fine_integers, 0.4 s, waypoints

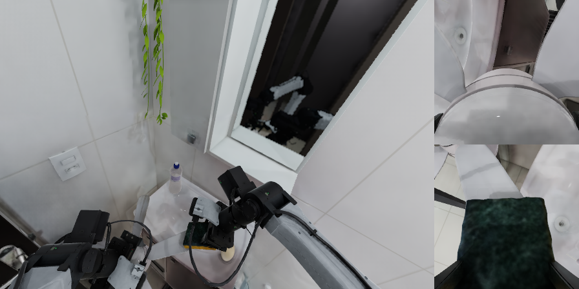R 225 -121 264, 20 42 -89, 85 -53 -6, 57. L 253 76 159, 9 -50 -86, -70 58 -41, 93. Camera 48 23 763, 67 -42 -61, -39 -90 19
22457,-12124,26367,-24611,-13396,-5574,5722,25334,7649,15893,11479,-26855,7808,9328

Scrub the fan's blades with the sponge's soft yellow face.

21170,-14597,26837,-24730,-13451,-5584,4232,25416,7648,15944,11732,-26842,7843,7440
